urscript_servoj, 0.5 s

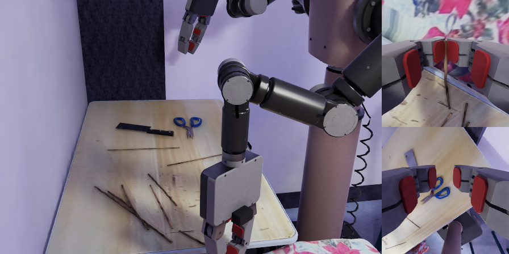R joints -23 117 -86 104 -43 -147 -157, 430 -420 260, 32 -2 -95, -67 -72 -21, 37. L joints -130 -94 96 -70 -1 111 -133, 449 455 -11, 0 0 -100, 84 55 0, 10. Camera 632 1169 659, -13 -90 -41, -99 14 0
servoj([-0.3985, 2.0504, -1.5031, 1.8094, -0.7571, -2.5661, -2.7401]) # right
rq_move(167) # right
servoj([-2.2749, -1.6421, 1.6789, -1.2278, -0.0135, 1.9300, -2.3200]) # left
rq_move(230) # left

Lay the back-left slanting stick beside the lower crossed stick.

rq_move(170) # right
servoj([-2.3616, -1.7118, 1.6996, -1.3352, 0.0176, 2.1316, -2.3699]) # left
rq_move(232) # left
